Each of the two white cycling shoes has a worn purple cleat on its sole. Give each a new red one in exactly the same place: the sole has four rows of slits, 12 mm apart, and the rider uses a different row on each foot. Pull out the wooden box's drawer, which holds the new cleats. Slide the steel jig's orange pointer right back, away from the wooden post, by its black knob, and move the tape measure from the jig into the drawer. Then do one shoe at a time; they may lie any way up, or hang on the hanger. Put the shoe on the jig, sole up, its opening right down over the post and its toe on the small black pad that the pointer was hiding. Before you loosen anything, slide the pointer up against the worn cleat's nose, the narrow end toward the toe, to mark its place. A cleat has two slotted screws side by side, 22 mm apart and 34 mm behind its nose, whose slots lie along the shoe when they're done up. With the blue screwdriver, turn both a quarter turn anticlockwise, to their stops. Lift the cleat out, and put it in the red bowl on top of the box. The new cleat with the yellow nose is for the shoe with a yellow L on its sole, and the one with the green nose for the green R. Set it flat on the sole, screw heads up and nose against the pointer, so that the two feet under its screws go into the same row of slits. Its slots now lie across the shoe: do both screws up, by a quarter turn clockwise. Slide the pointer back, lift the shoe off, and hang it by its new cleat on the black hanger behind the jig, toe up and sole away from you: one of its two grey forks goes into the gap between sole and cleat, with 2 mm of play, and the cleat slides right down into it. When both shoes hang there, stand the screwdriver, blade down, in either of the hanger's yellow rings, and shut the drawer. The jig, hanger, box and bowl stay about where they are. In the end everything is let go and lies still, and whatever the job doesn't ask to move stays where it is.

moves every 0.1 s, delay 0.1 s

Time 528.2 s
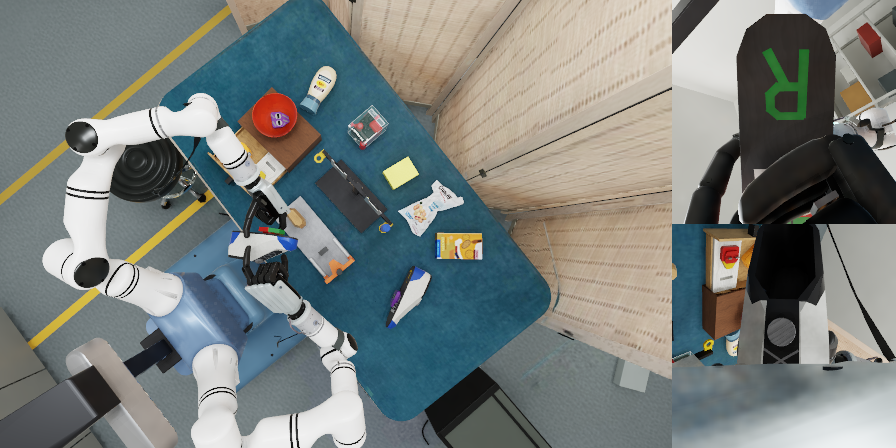C587 R460715245469553579437426525089e504690160 L455722255494480402560577480068e385676303

R498505506
R498506507
R498505507
R498505507
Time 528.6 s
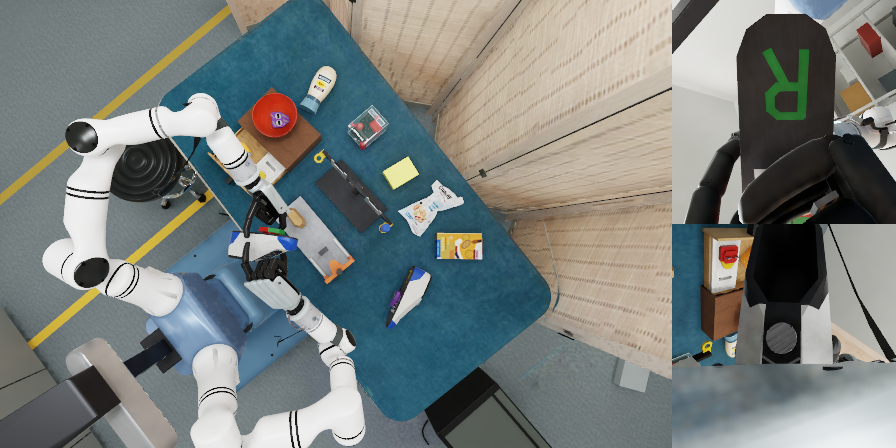C587 R459716247469553579437426525089e504691162 L455722255494480402560577480068e385676303

R498505506
R499503504
R500501502
hold
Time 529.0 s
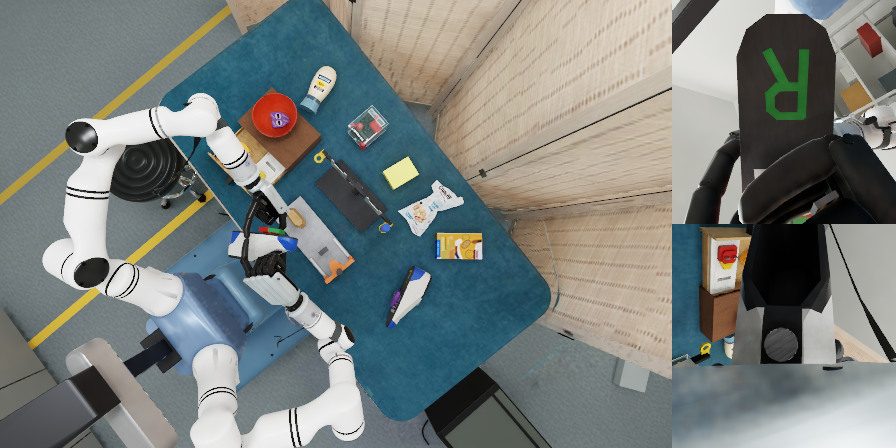C587 R459717249469553579437426525089e504693164 L455722255494480402560577480068e385676303

hold
hold
R500501501499500501460
R500501500499500501460
R499500500500500500460
